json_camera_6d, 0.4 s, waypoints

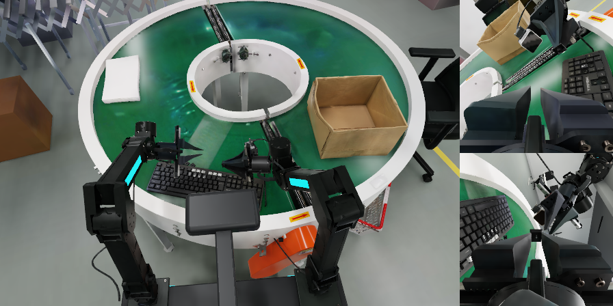R -11 38 925, -98 -1 21, -13 -74 -66, 14. L -103 -2 942, 89 3 45, -1 100 -4, 10. Camera 961, -3 -57 -82
{"right": {"position": [-0.011, 0.038, 0.925], "rotation": [-0.157, 0.671, -0.725, -0.133, -0.742, -0.657], "gripper": 0.014}, "left": {"position": [-0.103, -0.002, 0.942], "rotation": [0.448, -0.033, -0.893, -0.013, 0.999, -0.043], "gripper": 0.010}}

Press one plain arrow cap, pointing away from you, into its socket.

{"right": {"position": [-0.003, 0.079, 0.956], "rotation": [-0.357, 0.655, -0.666, -0.491, -0.738, -0.463], "gripper": 0.011}, "left": {"position": [-0.129, 0.002, 0.994], "rotation": [0.493, 0.593, -0.637, -0.554, 0.778, 0.296], "gripper": 0.009}}
